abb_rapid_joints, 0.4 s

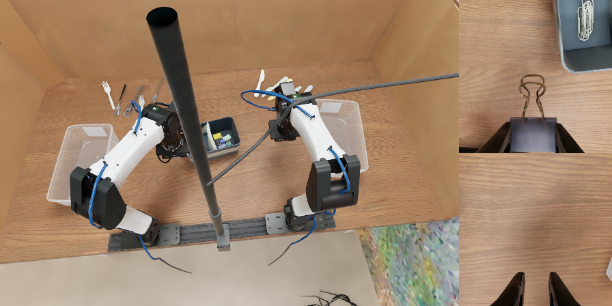R joints 5 79 66 -68 1 5, 268 -232 164, 16 0 -99, 0 -100 0, 19. L joints -30 83 73 -75 -6 -32, 234 133 175, 10 5 -99, 3 -100 -5, 31. Camera -188 -23 965, 46 -2 -89, -9 -100 -2
T_ROB_R: MoveAbsJ [5.1,79.1,66.4,-67.8,0.5,4.7], vmax, fine, tool0;
T_ROB_R: g_MoveTo 19.1;
T_ROB_L: MoveAbsJ [-30.3,83.1,73.0,-75.0,-5.8,-32.0], vmax, fine, tool0;
T_ROB_L: g_MoveTo 31.0;

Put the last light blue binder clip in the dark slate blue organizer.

T_ROB_R: g_MoveTo 19.4;
T_ROB_L: MoveAbsJ [-41.2,96.8,85.1,-77.1,-9.3,-48.4], vmax, fine, tool0;
T_ROB_L: g_MoveTo 26.5;
